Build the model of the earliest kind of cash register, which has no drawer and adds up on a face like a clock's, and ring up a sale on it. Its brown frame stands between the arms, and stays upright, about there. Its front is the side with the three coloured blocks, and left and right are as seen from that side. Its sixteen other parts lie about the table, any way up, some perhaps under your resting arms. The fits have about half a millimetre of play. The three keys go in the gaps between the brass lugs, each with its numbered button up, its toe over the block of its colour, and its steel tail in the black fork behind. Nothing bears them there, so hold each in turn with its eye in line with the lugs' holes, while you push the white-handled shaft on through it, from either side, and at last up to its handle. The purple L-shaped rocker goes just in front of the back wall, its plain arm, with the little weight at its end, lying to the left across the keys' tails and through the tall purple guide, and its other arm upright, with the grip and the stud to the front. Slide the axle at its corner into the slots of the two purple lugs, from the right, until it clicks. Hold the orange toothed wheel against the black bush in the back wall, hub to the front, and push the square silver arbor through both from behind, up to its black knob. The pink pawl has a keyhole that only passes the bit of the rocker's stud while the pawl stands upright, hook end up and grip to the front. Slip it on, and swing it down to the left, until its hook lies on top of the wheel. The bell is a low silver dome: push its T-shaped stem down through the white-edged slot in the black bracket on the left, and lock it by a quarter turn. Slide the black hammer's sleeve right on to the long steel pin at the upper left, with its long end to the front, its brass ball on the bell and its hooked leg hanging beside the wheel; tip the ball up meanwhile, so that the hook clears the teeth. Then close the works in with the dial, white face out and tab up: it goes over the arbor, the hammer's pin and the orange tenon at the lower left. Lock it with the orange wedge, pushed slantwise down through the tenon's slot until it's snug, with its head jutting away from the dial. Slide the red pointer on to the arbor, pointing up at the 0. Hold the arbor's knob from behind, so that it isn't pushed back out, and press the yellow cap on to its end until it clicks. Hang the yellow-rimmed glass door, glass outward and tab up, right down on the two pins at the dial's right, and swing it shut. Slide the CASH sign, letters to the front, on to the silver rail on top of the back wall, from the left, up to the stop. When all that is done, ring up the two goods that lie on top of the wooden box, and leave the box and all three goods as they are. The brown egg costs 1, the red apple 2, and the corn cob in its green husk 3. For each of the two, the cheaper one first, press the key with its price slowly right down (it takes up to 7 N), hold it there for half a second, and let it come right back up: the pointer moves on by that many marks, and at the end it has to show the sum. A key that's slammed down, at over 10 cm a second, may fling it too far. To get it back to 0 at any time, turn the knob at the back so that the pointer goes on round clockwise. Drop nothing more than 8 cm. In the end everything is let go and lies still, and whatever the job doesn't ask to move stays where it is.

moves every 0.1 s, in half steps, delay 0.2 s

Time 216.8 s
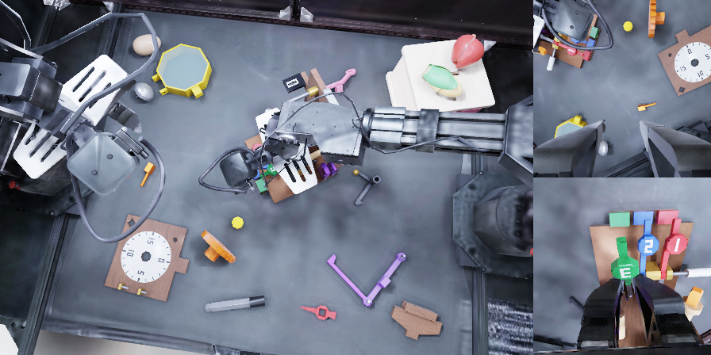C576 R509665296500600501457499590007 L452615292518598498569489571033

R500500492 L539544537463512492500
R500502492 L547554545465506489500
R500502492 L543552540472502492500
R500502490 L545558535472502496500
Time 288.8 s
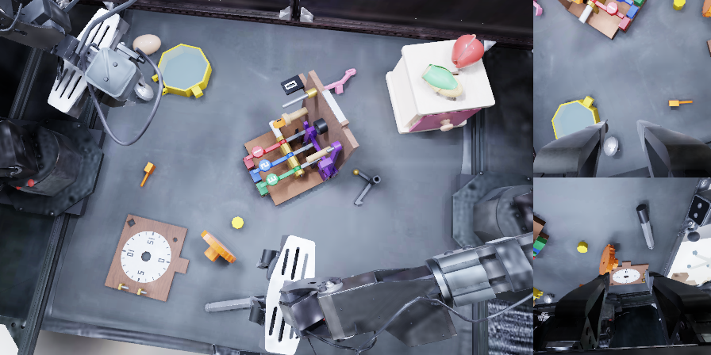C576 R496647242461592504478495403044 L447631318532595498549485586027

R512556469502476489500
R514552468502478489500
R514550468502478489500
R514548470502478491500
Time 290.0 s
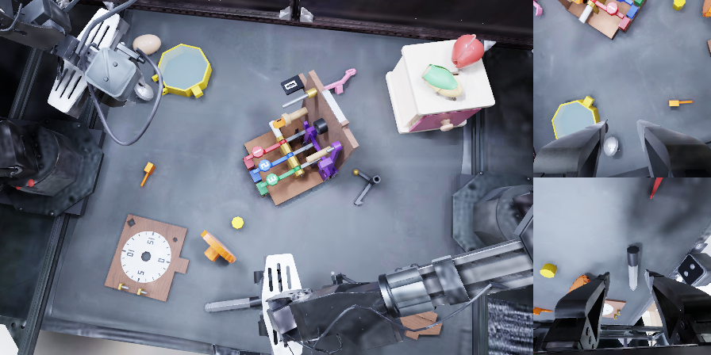C576 R497667235474596499508501400044 L447631318532595498549485586027

R504504481500492500500
R504498483
R503496487
R504496489
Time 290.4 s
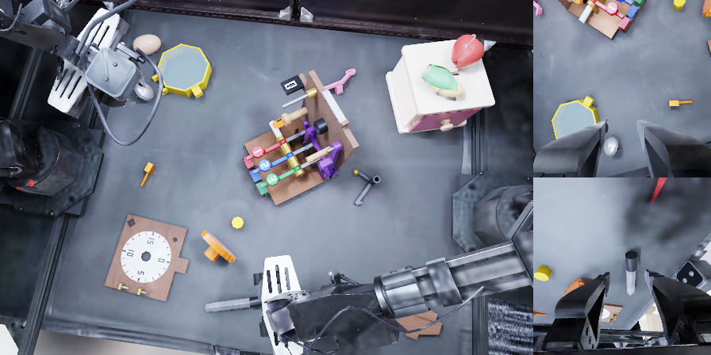C576 R497669234475597498511501401044 L447631318532595498549485586027

R504494489
R504496489
R504494489
R503494493
R501496496
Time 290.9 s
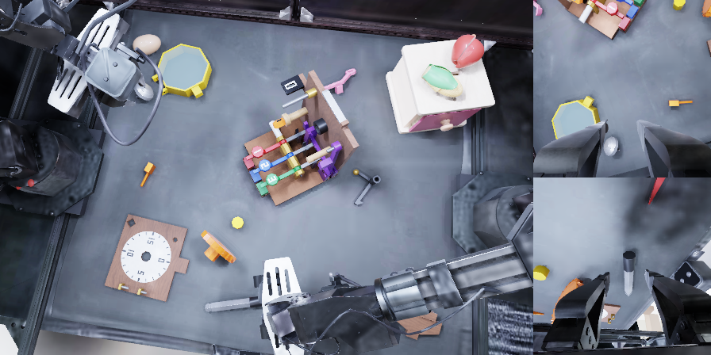C576 R498669233475597498512501401044 L447631318532595498549485586027

R500496500
hold
R500496500
hold
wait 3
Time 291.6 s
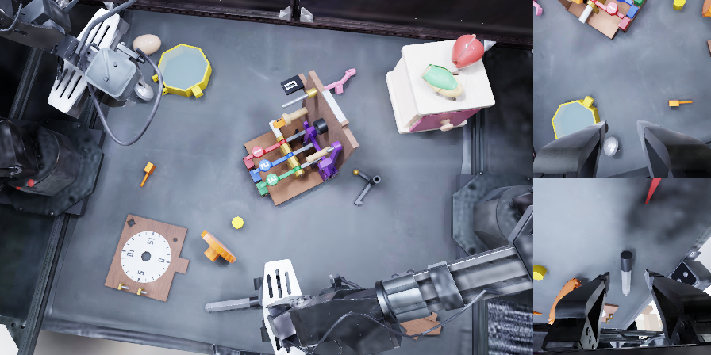C576 R498669232475597498513501401044 L447631318532595498549485586027

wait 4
R498508502
R496516501
R494528499
R494542499
R494542501
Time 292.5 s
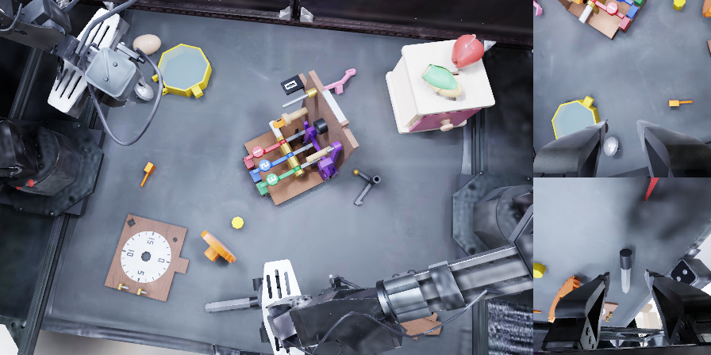C576 R497669232473596497513501401044 L447631318532595498549485586027

R496538501
R495534503
R497536503
R497528505
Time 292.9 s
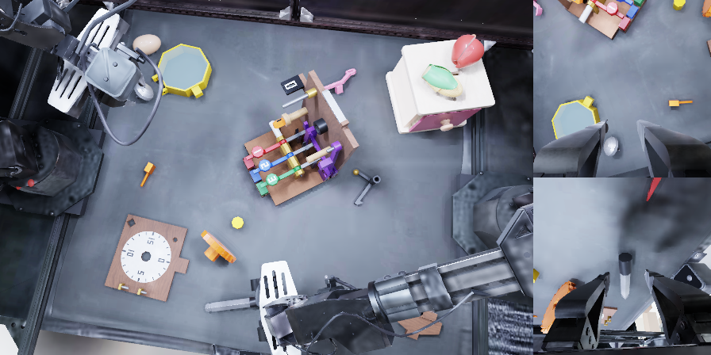C576 R496673231473596497513501401044 L447631318532595498549485586027

R497526503
R497526503
R495528505
R495526503
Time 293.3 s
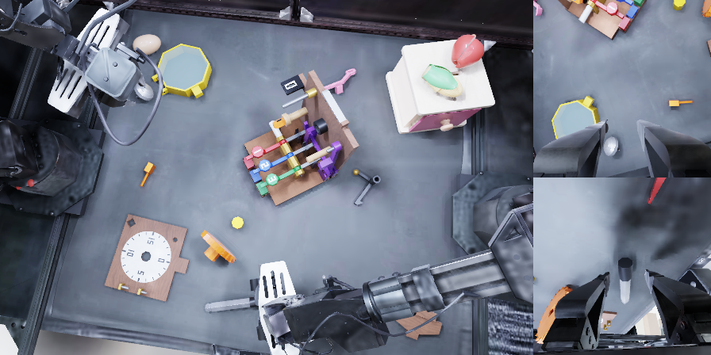C576 R496676231474596497513501401044 L447631318532595498549485586027

R495520503
R495514503
R497512503
R497512505
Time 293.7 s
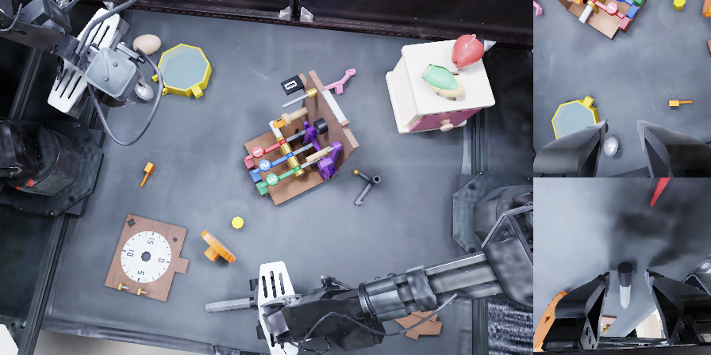C576 R495678231474596497513501401044 L447631318532595498549485586027

R497512505
R497512507
R495506503500502500464
R494502501500502502464
R496500501500500502477
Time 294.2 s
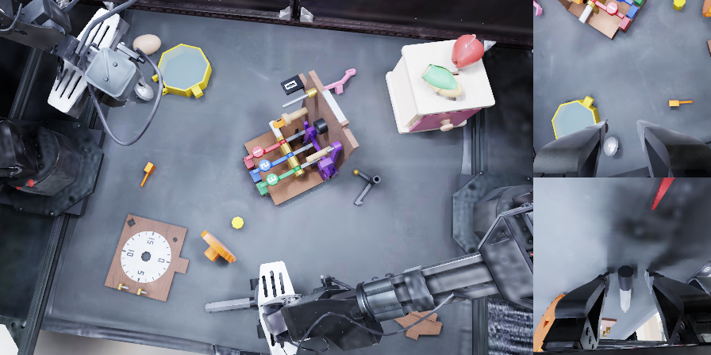C576 R496679231475597497513501401038 L447631318532595498549485586027

R498500502500500500490
R500500502500500500490
R500500500500500500490
hold
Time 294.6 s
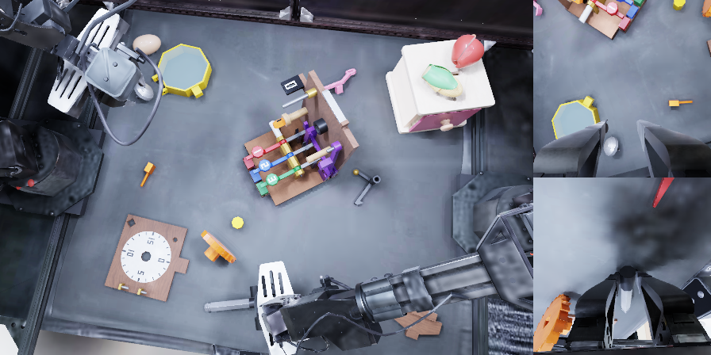C576 R495679231474597498513501401018 L447631318532595498549485586027

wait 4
R500486502 L504504491504506499522
R500476502 L506510480508512500522
R513454505498506500490 L510520461515524501512
R524436509496512501490 L513526448519532502500
R549436516492520500490 L511524448520534500500
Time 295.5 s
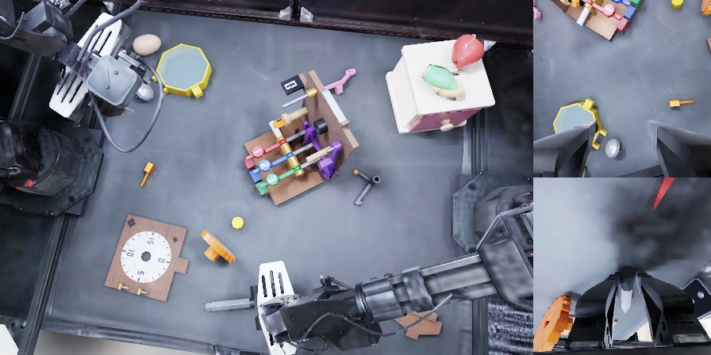C576 R496679231475597498513501401018 L447632316532595500553482583048

R569454524491526498490 L511524455518530500500
R575466525491528498490 L508520463516524501500
R577470526491528498490 L509520465516522501500
R579472526491528496490 L508522463517524502500
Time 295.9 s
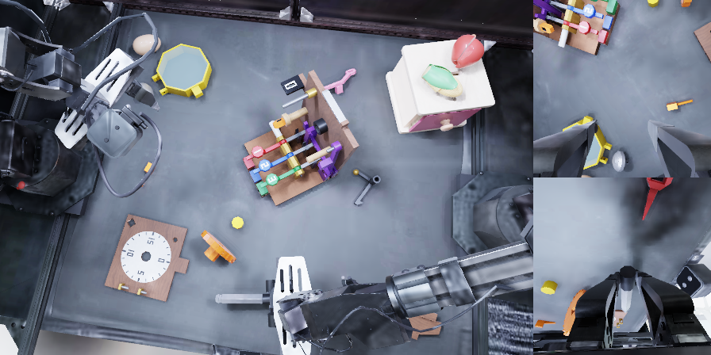C576 R503670234475597498500498400018 L450636307532595504568474568048

R579474526491528496490 L508522463517524502500
R582474527491528496490 L508522463516524501500
R584476527491530496490 L510522463516526501500
R581476525493530495490 L511522465516526501500
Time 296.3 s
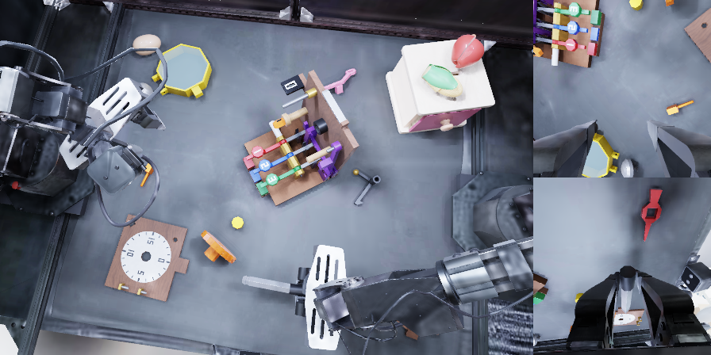C576 R516665239476597497483493402018 L451639300533594508577468555048

R584478527493530495490 L511522465517524502500
R584478529492528493490 L510522463517524502500
R584480527492528493490 L508520463516524501500
R582480529490530494490 L510520461516526501500
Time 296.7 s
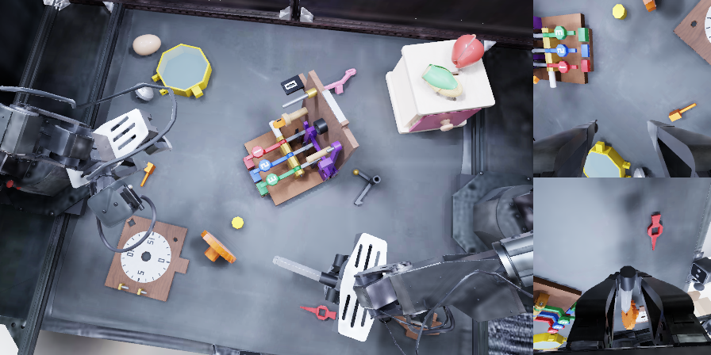C576 R529659243477597497465489407018 L453642293534593512585464539048

R580480530490532494490 L510524459516528501500
R569482528492530493490 L509522465516524501500
R571488526492534491490 L510524459519528502500
R576492529492538490490 L515526454523532501500
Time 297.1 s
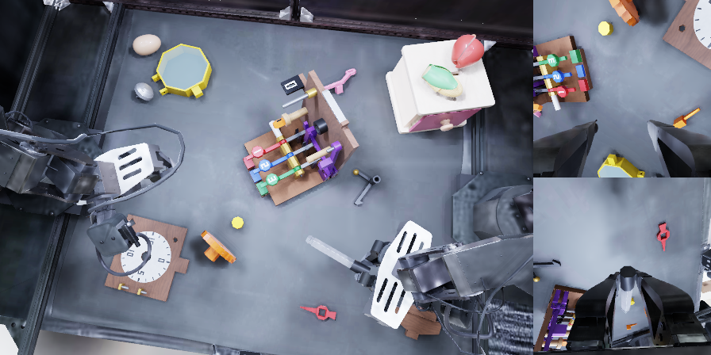C576 R542654248477597496448484416018 L455645286536592515590462522048

R570492530489542488490 L517526445522536499500
R566496529489544488490 L520522440522536497500
R551500526489544488490 L522520440522536497500
R542504522491542488490 L524518440522536497500
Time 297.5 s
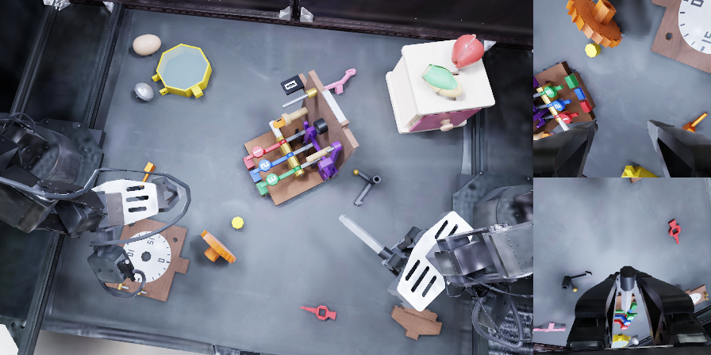C576 R553649253479598495429482432018 L457651278537591520593462499048

R527506521491544486490 L524518440522538497500
R518506519491544486490 L523516438522538497500
R510506518491544488490 L523516438522538497500
R501502516492544490490 L523518438522538497500
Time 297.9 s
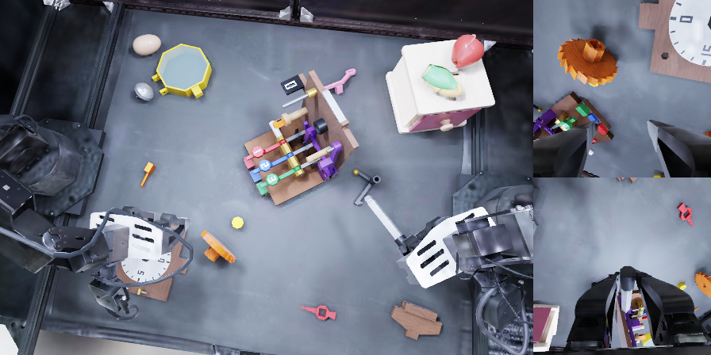C576 R559648257482598495413482454018 L460655268541588523590465474048

R497500515491544488490 L528520441522540497500
R493498516492544490490 L530522442520540498500
R493498516492546490490 L533522456513532495500
R495500515493544487490 L538520469507526494500
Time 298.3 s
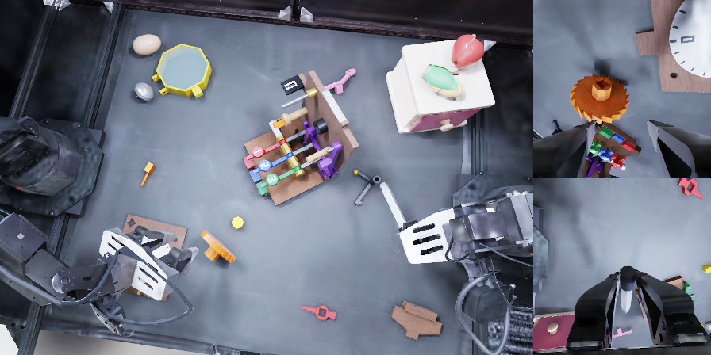C576 R559647261486599495403485480018 L463660258546585525581471449048

R493498516493544487490 L527508484503516495500
R493498516492544490490 L517500494501508496500
R493498516492544490490 L510492500
R495498515492544490490 L509492502
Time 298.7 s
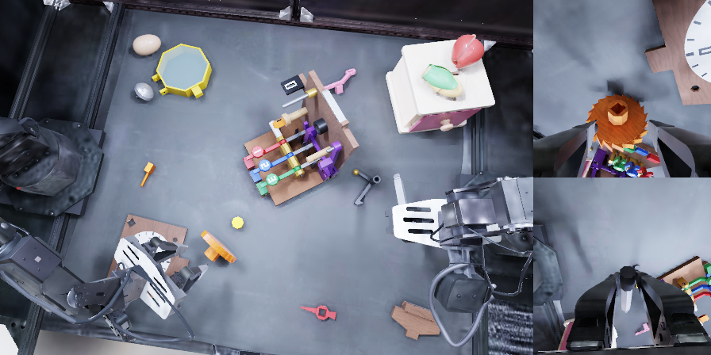C576 R559646264490599494401490508018 L467665253550584522572473436048

R493498514492544490490 L507492503
R493498514492544490490 L507492503
R493496516492544490490 L506492501
R491496516492544491490 L504494501
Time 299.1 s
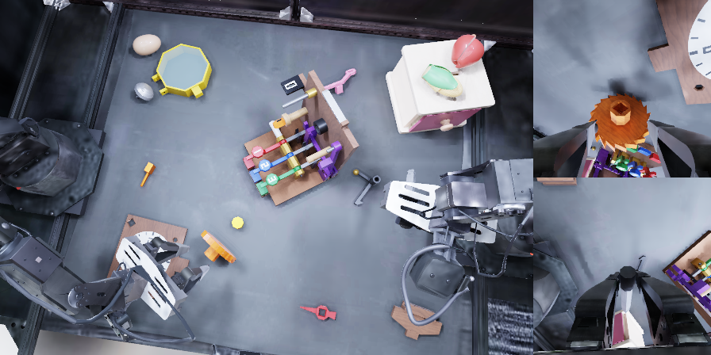C576 R558645267493599493407496536018 L468665253551583521571472436048

R493496516492544490490 L502494500
R493496516492546490490 L502494498
R493496516492544490490 L502494498
R493496516492544490490 L502494500
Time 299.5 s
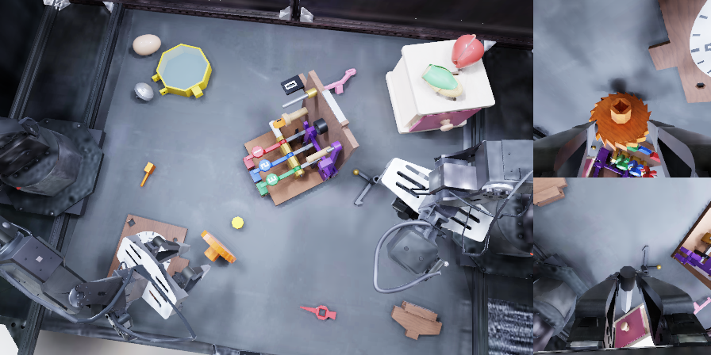C576 R557643270495600491420502560018 L468664253552583522571472436048

R493494516492544491490
R493494516492544491490
R494496518492544491490
R492494518492544491490
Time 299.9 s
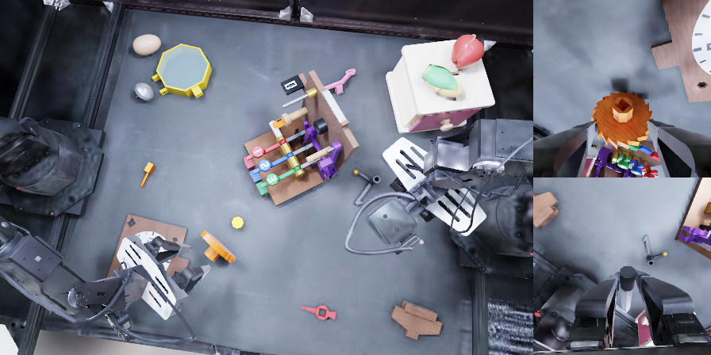C576 R557642274498599489440508580018 L469664253552583521571472436048

R493496516494542489490
R495496513494536491490
R494498511494530493490
R494498511494526493490
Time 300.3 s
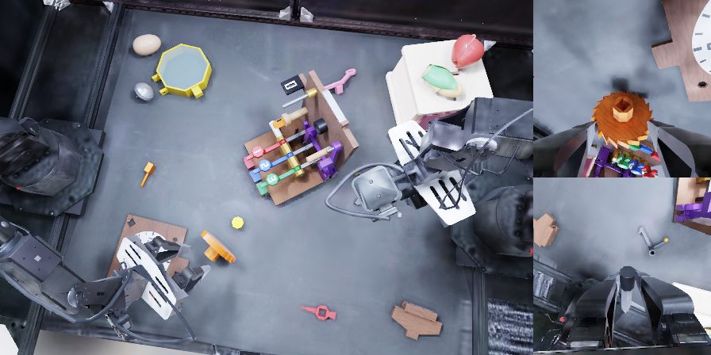C576 R556640277499599486464512592018 L469664253552583521571472436048

R494498510494526493490
R494498510494528493490
R495498507495520495490
R495502503495510497490
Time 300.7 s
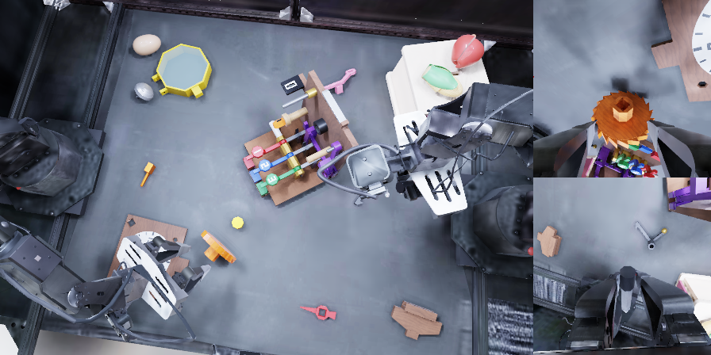C576 R556639279501599485480515597018 L469664253552583521571472436048

R496502499
R495504497
R495504495
R495504497
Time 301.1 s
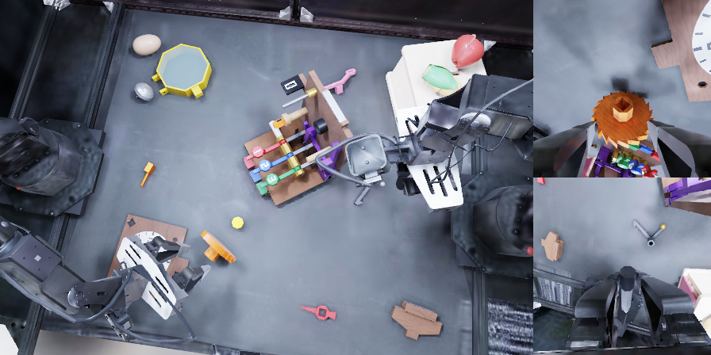C576 R556639280501599483487517598018 L469664253552583521571471436048

R495502497
hold
hold
hold
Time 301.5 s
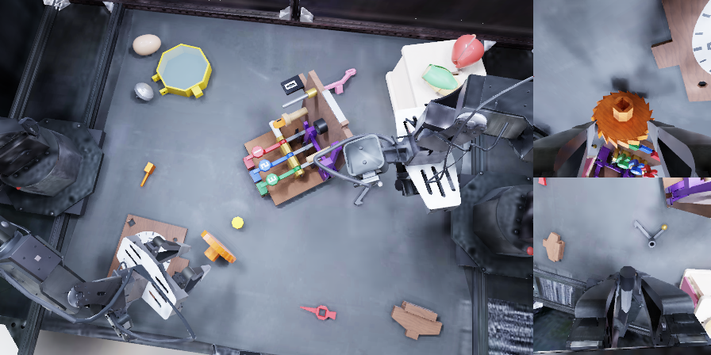C576 R555639280501598482487518598018 L469664253552583521571471436048

R499498506499516496490
R499492516497532495490
R501490522494540493490
R501492524496542491490
R503492522496542489490
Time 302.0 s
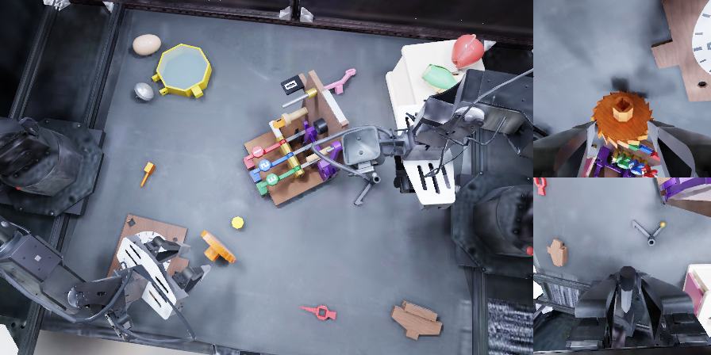C576 R555639281501598481500519598018 L469664253552583521571471436048

R503490522494542489490
R503490524494544489490
R503490524494544489490
R503490524496542491490
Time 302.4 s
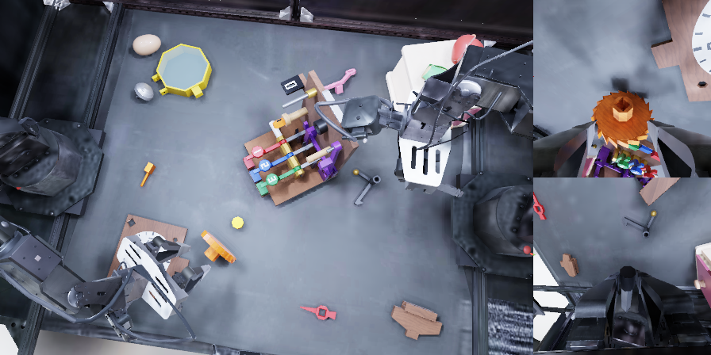C576 R555637285502598478528521594018 L469664253552583521571472436048

R503488524496542491490
R506488525496542489490
R506490525494542489490
R506490525494542489490
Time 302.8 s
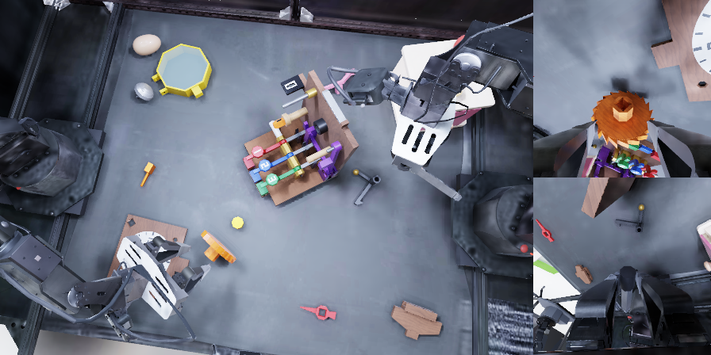C576 R555635290501597475554521582018 L469664253552583521571472436049

R506490525494542489490
R506488525494542489490
R506488525494542489490
R507488525496542489490
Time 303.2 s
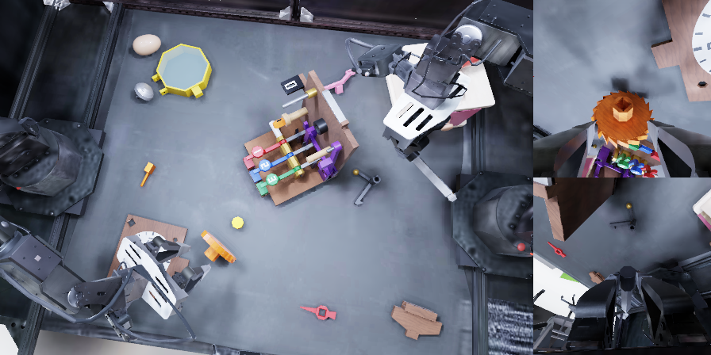C576 R555634294501596471575519563018 L469664253552583521571472436049

R507490525495542487490
R510490527493542487490
R510488527493540487490
R510488527493542487490
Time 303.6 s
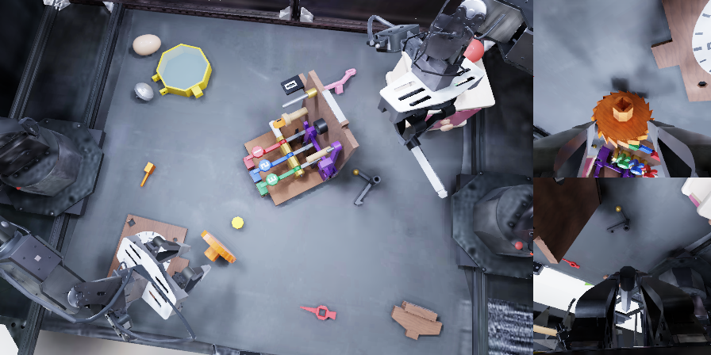C576 R556632299499595468591514540018 L469664253552583521571472436049

R510488527493542487490
R512490526493542487490
R512488526493540487490
R514488526493540487490
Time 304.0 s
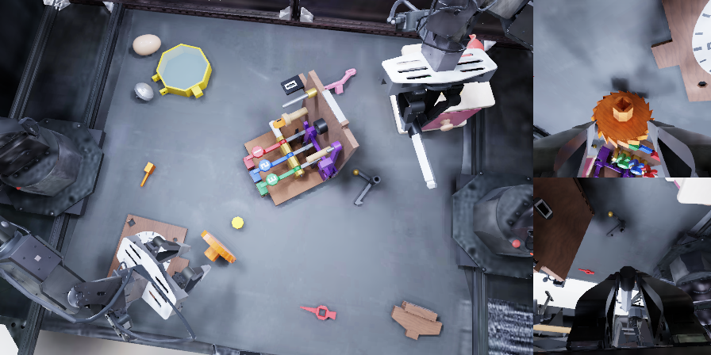C576 R557630304498593464599508514018 L469664253552583521571471436049

R516488525493542487490
R516488525493542487490
R516488527493540485490
R516488527493540485490
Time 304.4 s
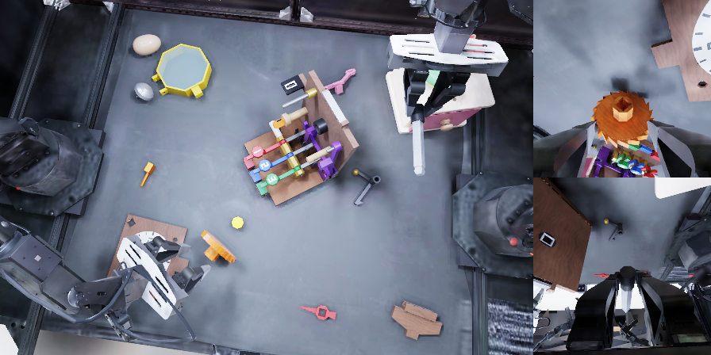C576 R559629308495592461599500487018 L469664253552583521571471436049

R518488525491540486490
R518488525491542486490
R518488527491542486490
R520488526491540486490
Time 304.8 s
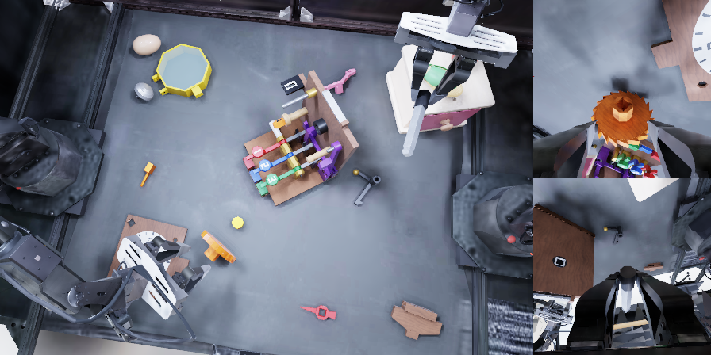C576 R561627314493590458592490462018 L469664253552583521571471436049

R522488524491540486490
R524488524490540484490
R524488524490540484490
R522488524490540484490
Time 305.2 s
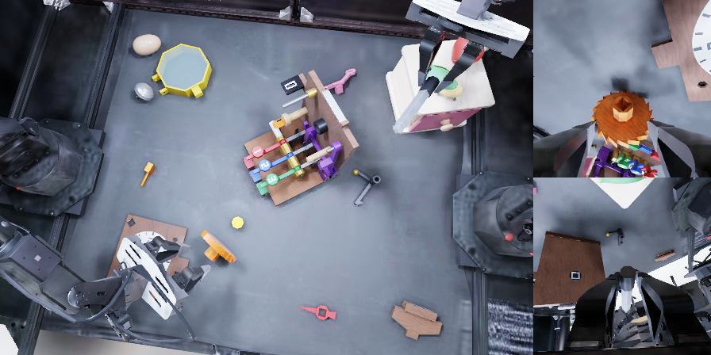C576 R564626319489589455578479440018 L469664253552583521571471436049

R522488524488540484490
R517496523486536485490
R511504520484530483490
R494522518481522480490
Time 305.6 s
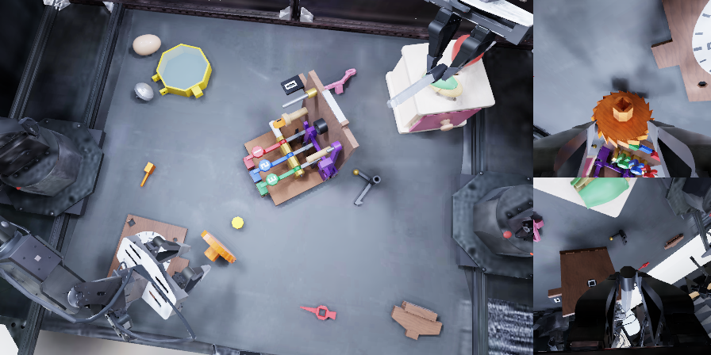C576 R567624323486587452558468425018 L469664253552583521571471436049

R482534512477516478490
R468548505477508478490
R458556497475500479490
R461548490480494482490
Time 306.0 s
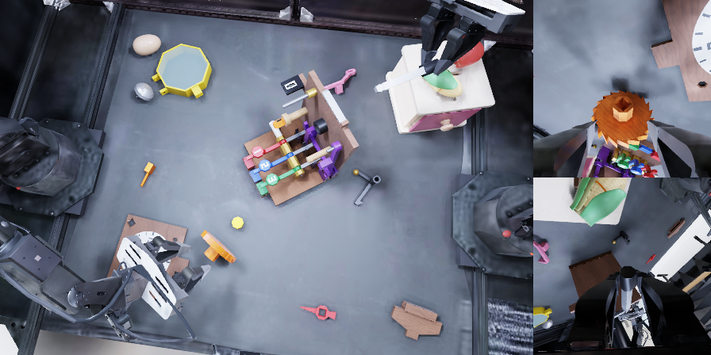C576 R565629327489582444541453422018 L469664253552583521571471436049

R468542486482494483490
R474534485486494485490
R479530486489494486490
R481524486490494490490
